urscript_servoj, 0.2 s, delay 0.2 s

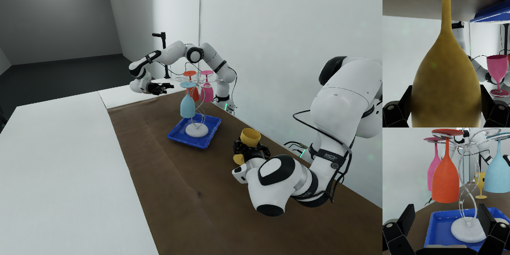R joints -19 45 -2 -78 64 45 -128, 529 -352 216, -52 84 11, 84 53 -7, 87. L joints 2 28 -1 -107 -52 64 -29, 421 232 144, -63 -77 -9, 76 -64 10, 80. Camera 936 569 616, -43 -69 -58, -85 53 -1
servoj([-0.3244, 0.7778, -0.0334, -1.3666, 1.1210, 0.7893, -2.2352]) # right
rq_move(2) # right
servoj([0.0263, 0.4816, -0.0113, -1.8627, -0.9005, 1.1212, -0.5046]) # left
rq_move(23) # left

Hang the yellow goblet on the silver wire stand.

rq_move(0) # right
servoj([0.0607, 0.3599, -0.0231, -2.0181, -0.9925, 1.1875, -0.1446]) # left
rq_move(140) # left
